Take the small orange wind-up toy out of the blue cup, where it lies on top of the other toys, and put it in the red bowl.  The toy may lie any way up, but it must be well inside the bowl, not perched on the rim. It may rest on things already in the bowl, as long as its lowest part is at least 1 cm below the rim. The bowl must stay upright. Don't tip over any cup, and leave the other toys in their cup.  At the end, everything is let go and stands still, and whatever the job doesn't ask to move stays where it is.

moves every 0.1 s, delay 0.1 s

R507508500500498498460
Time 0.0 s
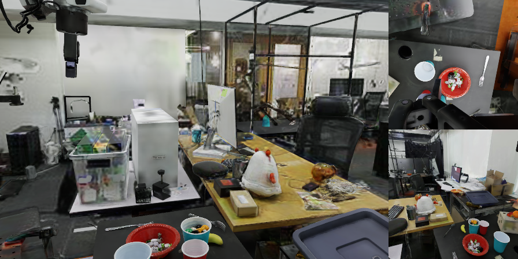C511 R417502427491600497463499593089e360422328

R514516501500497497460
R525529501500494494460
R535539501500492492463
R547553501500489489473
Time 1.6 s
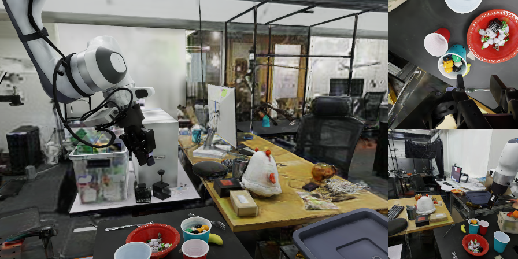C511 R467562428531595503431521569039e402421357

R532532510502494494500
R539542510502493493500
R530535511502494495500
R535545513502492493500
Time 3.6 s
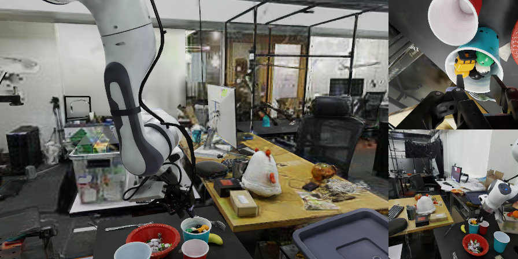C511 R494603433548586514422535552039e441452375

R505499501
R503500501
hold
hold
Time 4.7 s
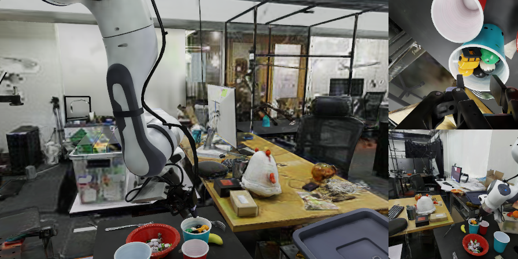C511 R497604433550585515423536552039e442454374

R515522505
R516524505
R513523504
R511521504
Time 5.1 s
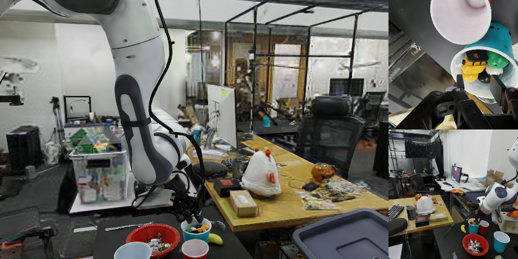C511 R501609434550585515423536553039e445459375

R509517504
R507513504499497501500
R506510503499497501500
R504508502499497501500
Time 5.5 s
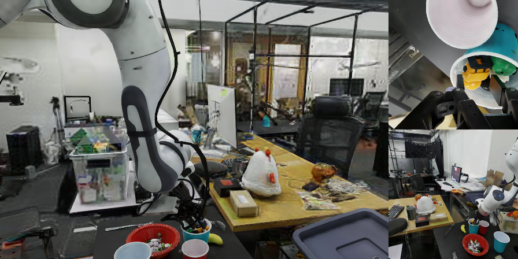C511 R504614435550585515423536553039e448464376

R503506501499497501500
R502505501499497501500
R501503501499497501500
R500502501499497501500
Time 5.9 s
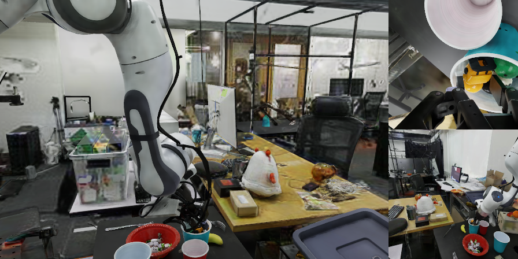C511 R505616436550585515423536553039e449466376

R499501500499497501500
R499501500499497501500
hold
hold
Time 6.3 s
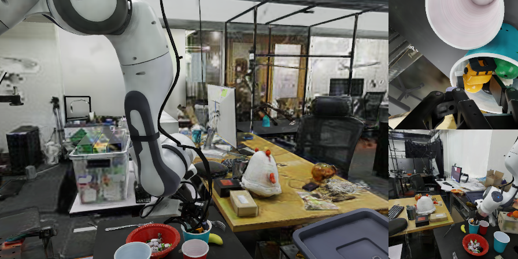C511 R505616436550585515423536552039e449466376

hold
hold
hold
hold
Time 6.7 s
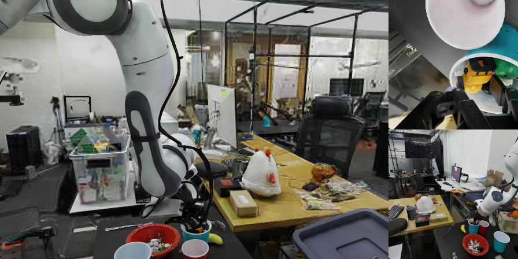C511 R505616436549586516422536551039e449467376

hold
hold
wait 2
R500500500500501500461
R500499500500501500461
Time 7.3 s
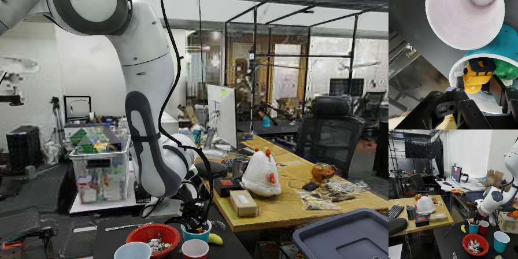C511 R505616436549586516421535551037e449467376

R500499500500501500464
R500499500500501500467
R500499500500501500467
R500499500500501500467
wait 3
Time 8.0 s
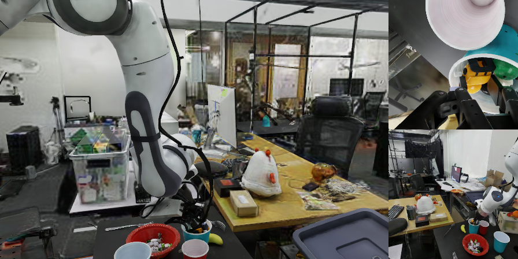C511 R505616436549586515422535551033e449467376

hold
hold
hold
hold
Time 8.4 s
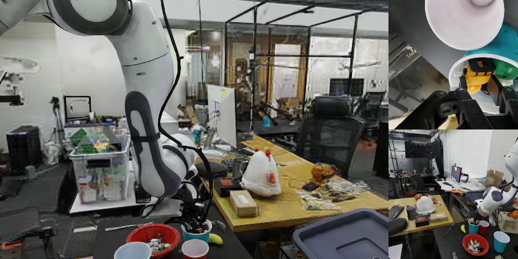C511 R505617436549586515422535552033e449467376

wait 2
R500495500
R500491500
R500484500
R500477499
R499467498
R497459496
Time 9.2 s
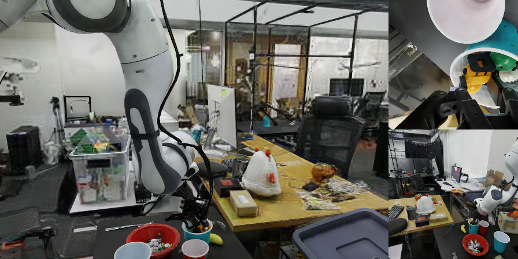C511 R506614437549586516422535553033e448465376

R484449497497498504490
R471442499496498507490
R450453504494498513490
R453468500494498510490
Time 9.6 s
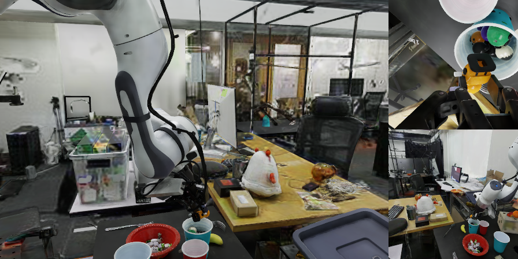C511 R503602440544588515421531552033e443457375

R438482501493498515490
R426494501492498519490
R416499504490498523490
R417514503489497524490
